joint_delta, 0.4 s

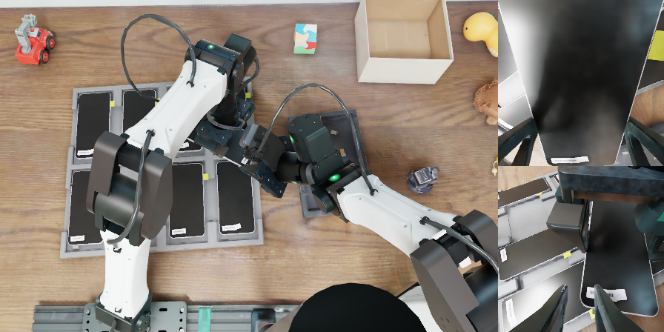R joints 32 91 42 8 -31 -19, 295 31 108, 29 77 -57, 92 -39 -7, 25. L joints -26 124 104 -75 5 -85, 356 70 86, -11 -4 -99, 87 -49 -7, 76. Camera 18 15 885, 33 1 -94, 0 -100 -2

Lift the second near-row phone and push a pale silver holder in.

R491506463488548501501 L500502500499502500484
